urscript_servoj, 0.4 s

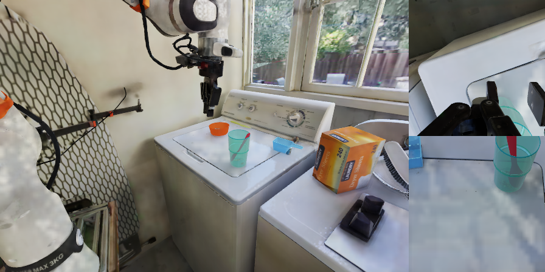R joints 8 -5 9 -120 4 109 22, 469 161 254, -11 3 -99, 12 99 1, 30. Camera 219 -387 431, 35 84 -40, 91 -41 -6
servoj([0.1461, -0.0949, 0.1506, -2.1023, 0.0668, 1.9069, 0.3852])
rq_move(163)

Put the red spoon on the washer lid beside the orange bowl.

servoj([0.1457, -0.0017, 0.1843, -2.0564, -0.1011, 2.0493, 0.8296])
